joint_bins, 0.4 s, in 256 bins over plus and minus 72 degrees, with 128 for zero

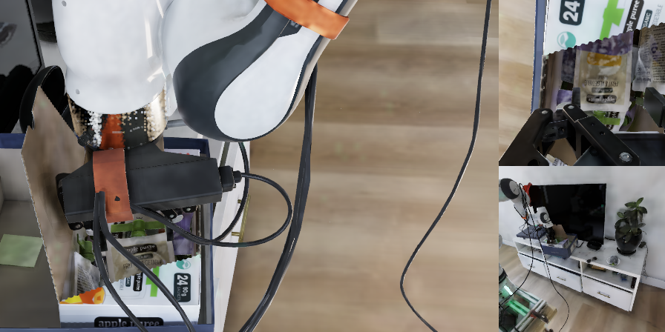R joints 28 47 -10 -96 -3 143 94, 636 202 131, 4 -11 -99, 94 35 0, 66. Camera 432 829 747, 10 -77 -63, -99 -13 0

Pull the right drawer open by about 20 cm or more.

121 110 124 97 131 148 125 169
